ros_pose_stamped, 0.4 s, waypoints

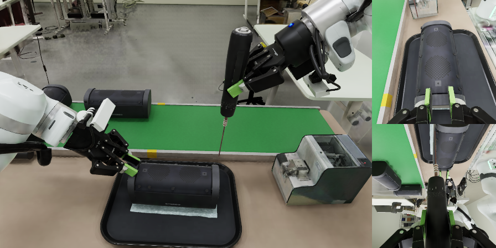R 399 -104 327, 1 77 -64, -100 1 0, 37. L 367 125 115, -6 -77 -63, -100 7 0, 30. Camera -51 -4 576, 79 -1 -62, 0 -100 1
right_pose: {position: {x: 0.3993, y: -0.1036, z: 0.3267}, orientation: {x: -0.639, y: 0.642, z: 0.298, w: 0.302}}
right_gripper: {position: 0.0373}
left_pose: {position: {x: 0.3674, y: 0.1251, z: 0.1150}, orientation: {x: 0.615, y: -0.661, z: 0.293, w: 0.315}}
left_gripper: {position: 0.0298}

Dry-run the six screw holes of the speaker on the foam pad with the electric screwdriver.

right_pose: {position: {x: 0.3970, y: -0.1661, z: 0.3308}, orientation: {x: -0.645, y: 0.636, z: 0.298, w: 0.300}}
right_gripper: {position: 0.0000}
left_pose: {position: {x: 0.3672, y: 0.1263, z: 0.1083}, orientation: {x: 0.615, y: -0.665, z: 0.287, w: 0.311}}
left_gripper: {position: 0.0295}
